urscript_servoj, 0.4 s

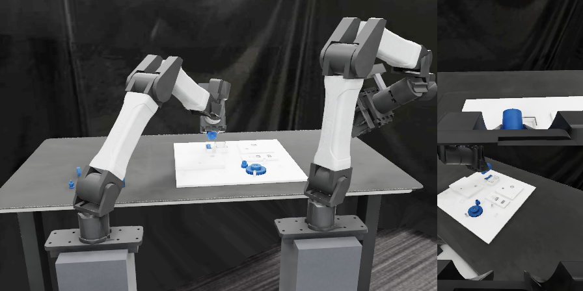R joints -59 95 77 -78 -54 -97, 239 -431 157, 67 46 -58, 57 -82 1, 48. L joints -36 135 99 9 -33 -14, 553 -47 79, 93 0 -36, 0 -100 -1, 30. Camera -843 66 496, 94 -9 -32, -10 -100 0
servoj([-1.0372, 1.6536, 1.3378, -1.3541, -0.9489, -1.6980]) # right
rq_move(90) # right
servoj([-0.6299, 2.3489, 1.7355, 0.1645, -0.5808, -0.2494]) # left
rq_move(152) # left

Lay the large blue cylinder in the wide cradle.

rq_move(89) # right
servoj([-0.6709, 2.5158, 1.9706, 0.0460, -0.6148, -0.3055]) # left
rq_move(190) # left
